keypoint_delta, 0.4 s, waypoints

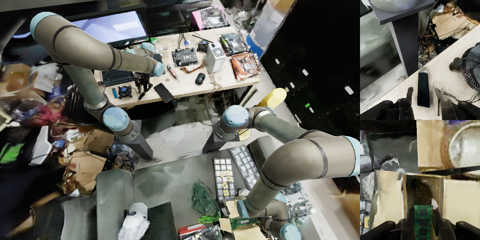R 462 1112 -166, 0 100 0, 18 0 -98, 29. L -257 964 621, -25 85 -47, -88 0 47, 34. Camera 991, 1 92 40, 100 -1 0

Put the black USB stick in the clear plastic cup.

R500540500505499471495500529 L500512500504499499496499503
